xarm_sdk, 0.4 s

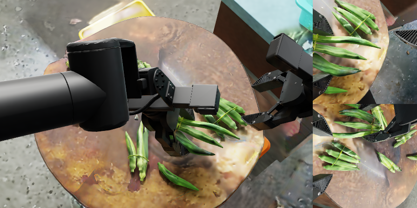R 401 -249 273, 29 41 -86, 82 -57 0, 74. L 378 -108 209, -17 -40 -90, -92 40 0, 73. Camera 148 11 957, 39 -9 -92, -21 -98 0
right.set_servo_cartesian([400.7, -249.1, 273.3, 180.0, -30.2, 55.4])
right.set_gripper_position(583)
left.set_servo_cartesian([377.7, -108.5, 209.0, -180.0, -26.0, -113.5])
left.set_gripper_position(571)

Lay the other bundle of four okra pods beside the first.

right.set_servo_cartesian([400.7, -249.0, 273.4, 180.0, -30.2, 55.4])
right.set_gripper_position(589)
left.set_servo_cartesian([360.0, -134.8, 187.0, -179.9, -28.4, -127.7])
left.set_gripper_position(520)
